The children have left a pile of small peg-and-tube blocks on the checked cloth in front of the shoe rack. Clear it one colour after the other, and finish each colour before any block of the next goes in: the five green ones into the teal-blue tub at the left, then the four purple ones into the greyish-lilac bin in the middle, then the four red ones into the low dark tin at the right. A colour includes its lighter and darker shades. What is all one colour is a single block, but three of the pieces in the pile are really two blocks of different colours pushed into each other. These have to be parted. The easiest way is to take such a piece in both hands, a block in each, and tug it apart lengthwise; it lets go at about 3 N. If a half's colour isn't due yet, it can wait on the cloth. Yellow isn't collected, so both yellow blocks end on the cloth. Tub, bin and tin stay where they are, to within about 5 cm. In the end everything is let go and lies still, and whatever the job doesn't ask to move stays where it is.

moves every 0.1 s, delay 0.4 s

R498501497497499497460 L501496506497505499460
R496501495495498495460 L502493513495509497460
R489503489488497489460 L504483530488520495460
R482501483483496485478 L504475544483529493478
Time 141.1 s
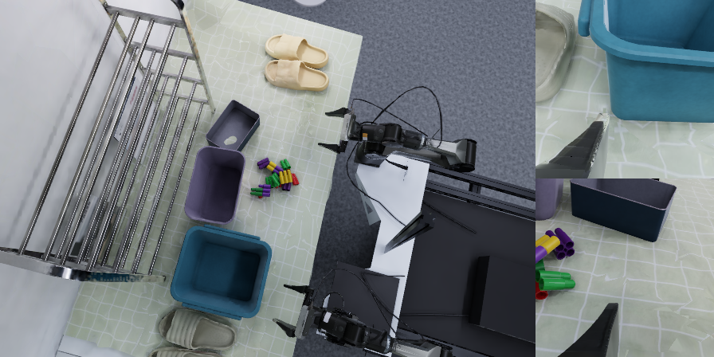C575 R548799374412540527521482596100 L511797233413536533531487594101

R475503480480497482491 L506473560478538494491
R471505479480498481500 L507475569477542494500
R475505483484500486500 L512483576476543497500
R480504487489500490500 L516489579475543499500
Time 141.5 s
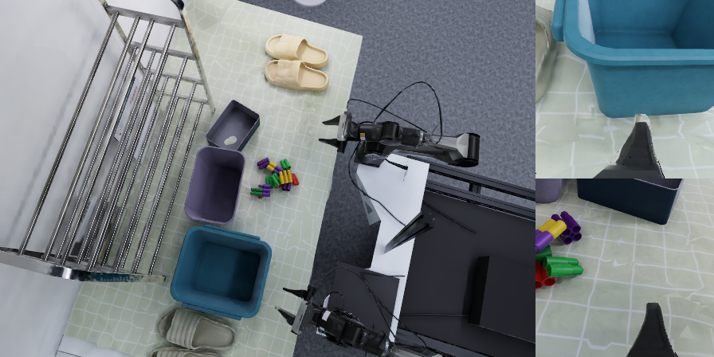C575 R547802373417551522518487598050 L511795238419543541542493590051

R487500493494500496500 L524499581477542501500
R491497497 L529505581478541502500
R493494499 L539513579480541504500
R494494500 L546518576481540505500
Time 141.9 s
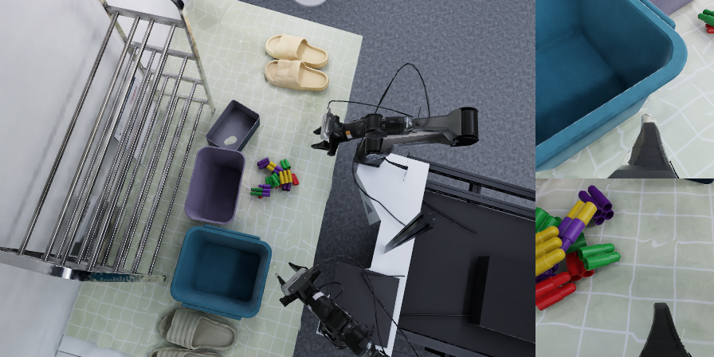C575 R541805366431572508515504599045 L515788260447561559579509561047

R495494501 L551523567484537505500
R495494501 L553524560486534506500
R496495501 L543520543489526505500
R497497501 L534516530492519504500
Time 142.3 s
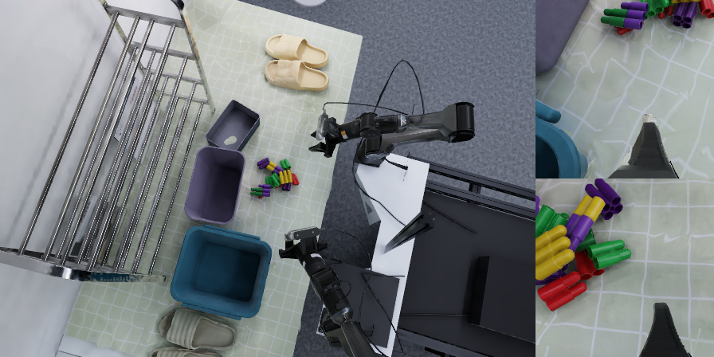C575 R539806365434575505516508598045 L524791287476576560597520515047

R498498500 L518508516496510502500
L509503508498505501500
L504500504
L502499503
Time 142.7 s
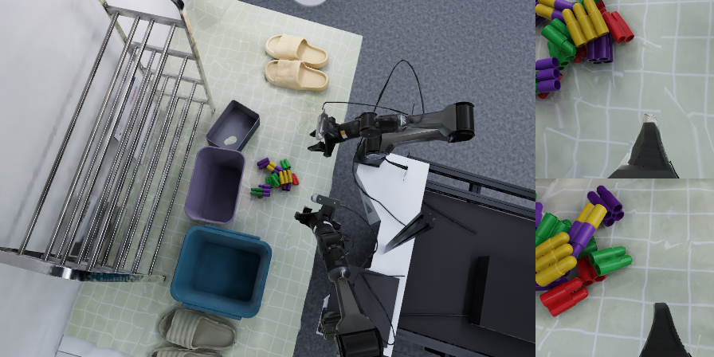C575 R538805365432573505515508599045 L540799304492585553594524477047

L502499502
L502499502
L502499502
hold
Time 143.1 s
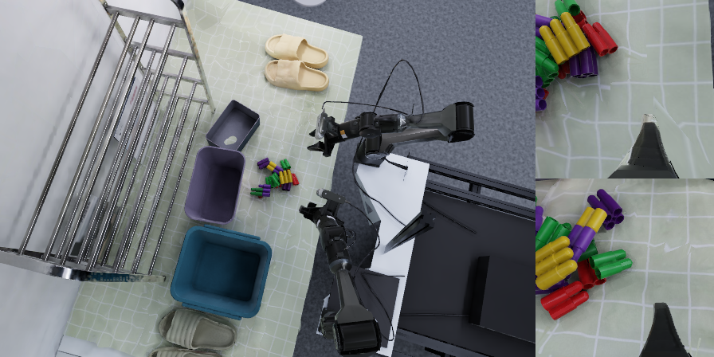C575 R538805365432573505516508598045 L542801307494586551593524471047

hold
hold
hold
L495499504499502502509
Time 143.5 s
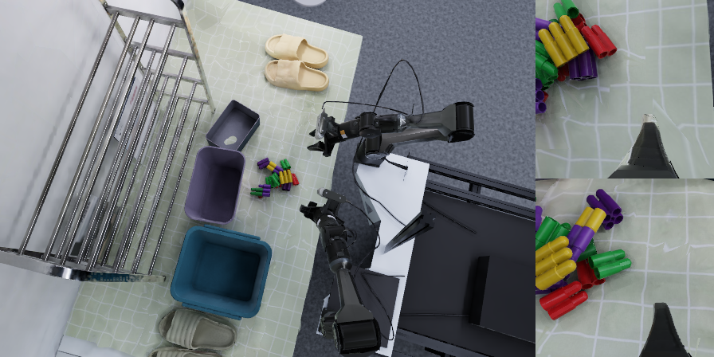C575 R538805365432573505516508598045 L543800307494586551592524470047

L489498509498504504509
L474497519496510508505
L461496525494514510500
L448497530492519512500
L441499531491523512500
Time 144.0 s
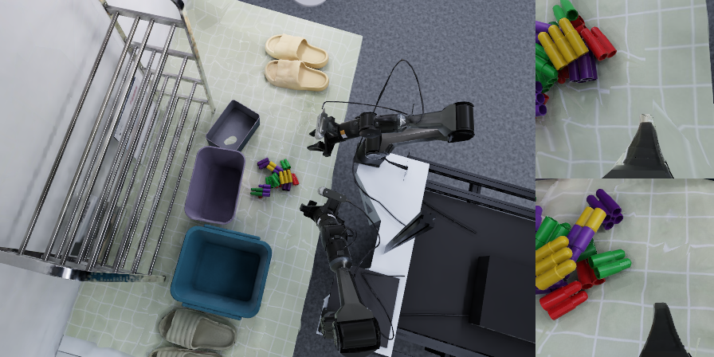C575 R538805365432573505516507598045 L543800308494586550591525468052

L441502527492524511500
L444503521493524510500
L458503513495519507500
L470503507496513504500
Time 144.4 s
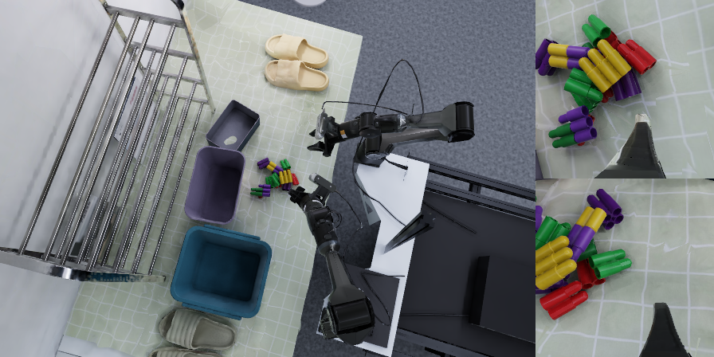C575 R538805365432573505515507599045 L530799317492589546581533451055

L484502502498507501500
L493501500
L498500499
hold
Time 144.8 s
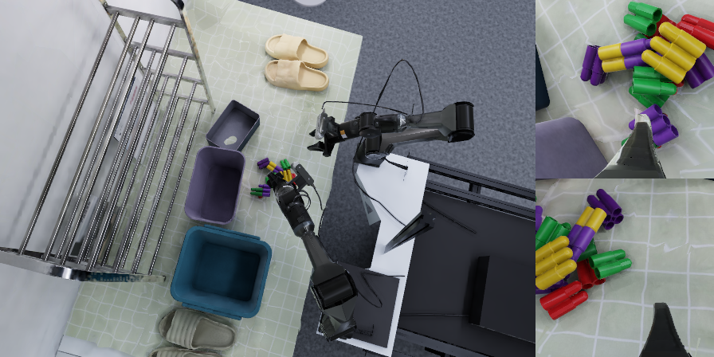C575 R538805365432573505515507599045 L512800325493591541562536430055

hold
hold
hold
hold
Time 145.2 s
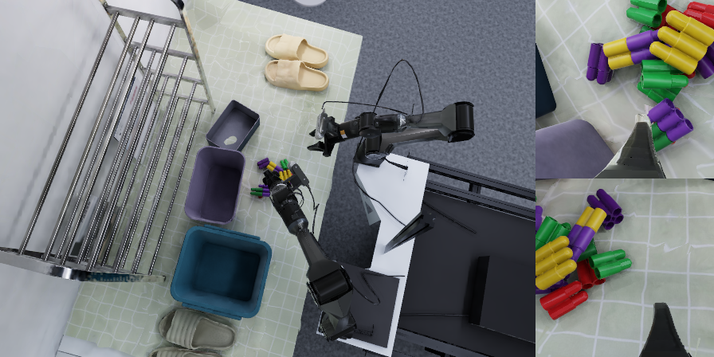C575 R538805365432573505515507599045 L510801325494592540557536426055

hold
hold
hold
R499500498503496498500 L500498497501495499491
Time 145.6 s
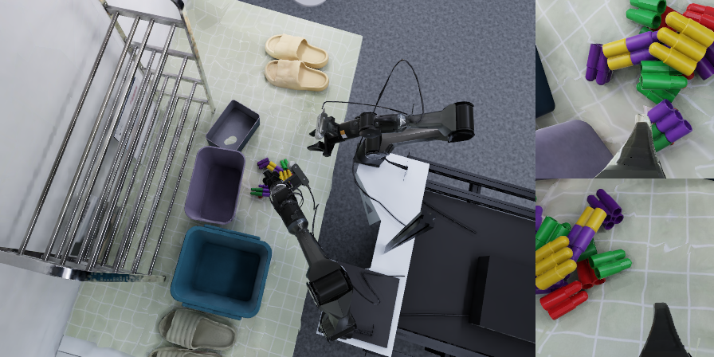C575 R538805365432573505515507599045 L510801325495592540558535427055

R497499497507491496500 L501496495502491497491
R494498493515479492500 L501492488504479493494
R492498490522470489500 L500489483506469490500
R490498486528460486500 L500486477509458487500
R488498484531456484500 L500485474511453485500
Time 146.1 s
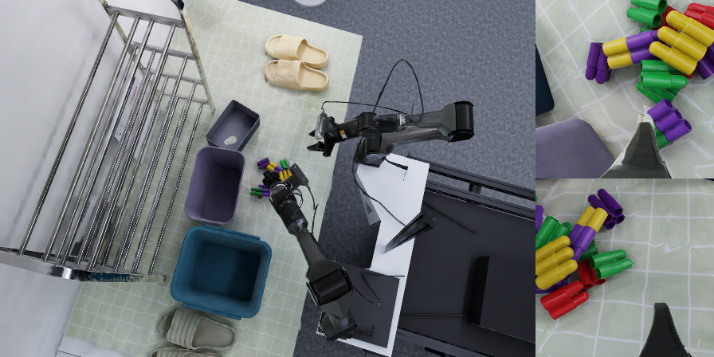C575 R537804365432573505514506599045 L510801325495592540560535428049

R487498486534452484500 L501486471513451483500
R487499488534451485500 L502487471515451482500
R486500489534450485500 L503489471516452481500
R485500488533450485500 L503490471517452481500
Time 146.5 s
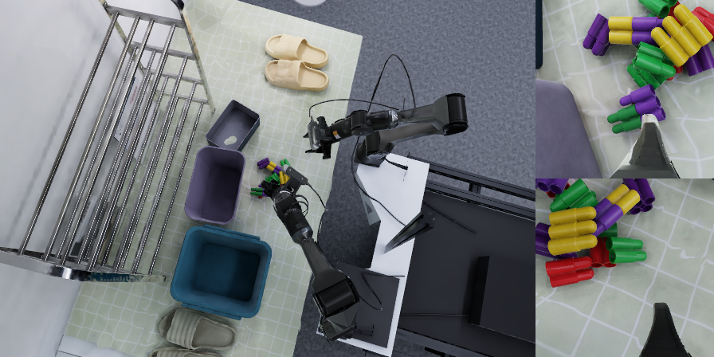C575 R534803361440580501480484597045 L511797319491590542584530455046

R483500488533450485500 L504492470518454480500
R483500488533450485500 L505493470520454479500
R482500487533450485500 L506495472519459480500
R481501487533450485500 L506496475519462480500
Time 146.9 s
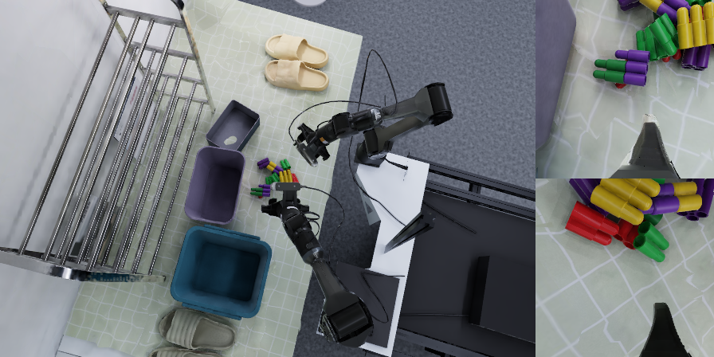C575 R528802356454589503430461560045 L513793309484586548599513510046

R480501486533450485500 L504497482515472485500
R479500485533450485500 L503498487511480490500
R481500484532454485500 L501498494507489495500
R482500484531458486500 L500498498504495499500
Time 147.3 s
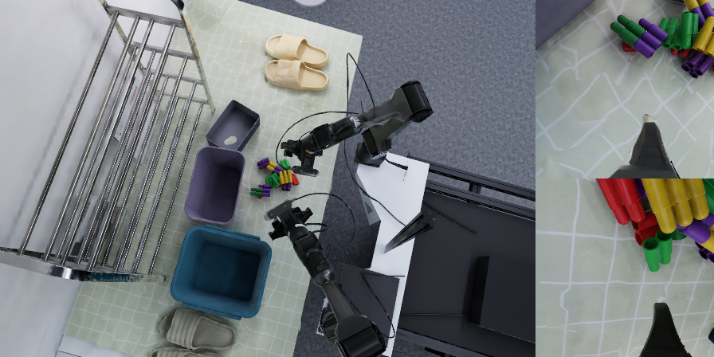C575 R520802351464593512407464497045 L515791299477581554581486557046

R488500488524469489500
R492500493518477491500
R498499499511488494500
R502499502506494496500
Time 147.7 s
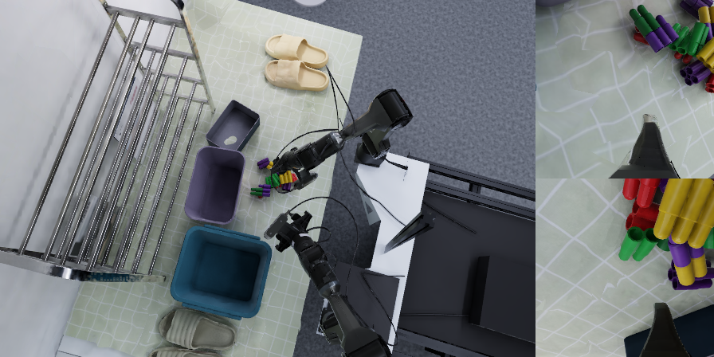C575 R512802344467591524422488439045 L516791295474578556563470571046

R504499504503499498500
R504500504
R504500504
R504499504
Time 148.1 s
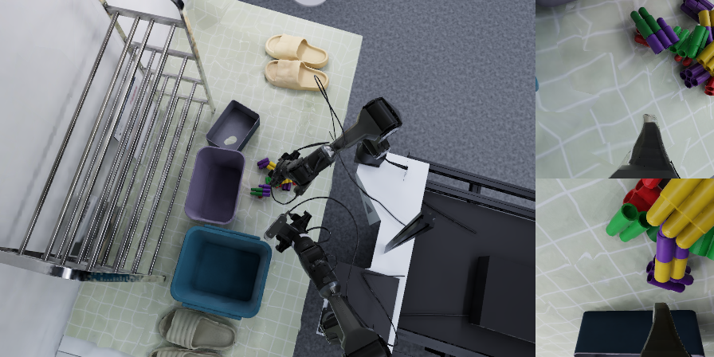C575 R508803340467589532439506421045 L515791295473578557563469572046

R503500504
R502500503
R501500502
hold
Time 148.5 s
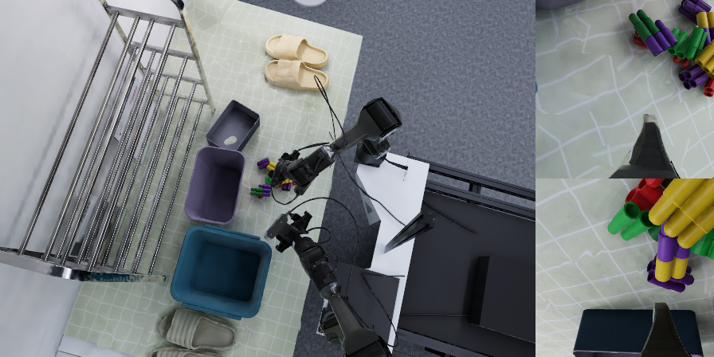C575 R508803340468589533440507420045 L515790295473577557563470571046

hold
R498506503500501496500
R494511506500502492500
R489524510501502487500
